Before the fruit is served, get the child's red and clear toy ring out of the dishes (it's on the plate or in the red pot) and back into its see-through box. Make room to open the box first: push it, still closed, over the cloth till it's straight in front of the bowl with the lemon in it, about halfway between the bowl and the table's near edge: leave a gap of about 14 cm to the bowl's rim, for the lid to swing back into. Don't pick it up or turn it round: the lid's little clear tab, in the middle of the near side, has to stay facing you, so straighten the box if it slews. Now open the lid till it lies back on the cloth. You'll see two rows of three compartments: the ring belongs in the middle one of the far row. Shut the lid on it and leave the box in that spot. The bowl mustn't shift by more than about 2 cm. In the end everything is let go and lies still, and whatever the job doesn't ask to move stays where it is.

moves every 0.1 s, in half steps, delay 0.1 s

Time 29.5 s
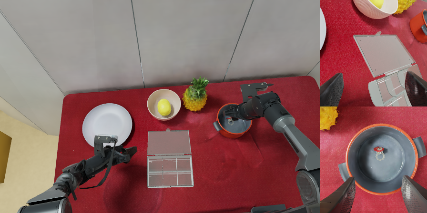C563 R569716350493595532599503512053 L464724317560558555577441478071

R503504494 L481502506500496504500
R503500492 L485504508500496504500
R503500492 L487504509
R503500490 L487504509
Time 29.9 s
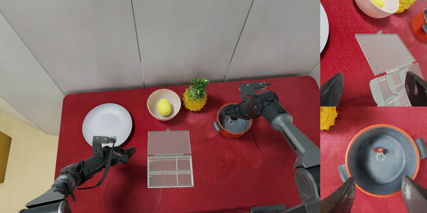C563 R569717350493595531599503512053 L463724316560559554578441478071

R505500490 L487502509
R505500492 L489502509
R503500494 L491504507
L494504503
